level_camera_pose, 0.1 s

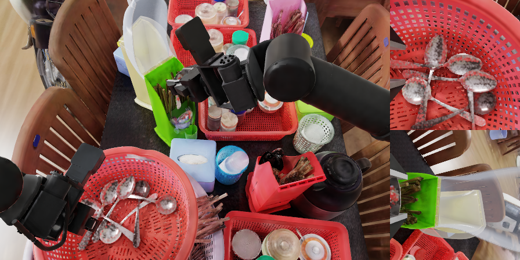R -35 565 446, -53 64 55, 71 -1 70, 43. L -246 679 142, -5 100 8, 93 7 -35, 39. Camera 880, 0 88 48, 100 0 0
R491641361447564555571499570043 L438670286495600508593507465039

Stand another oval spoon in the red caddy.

R491642361447564555572499570032 L438673286495600508593507465033
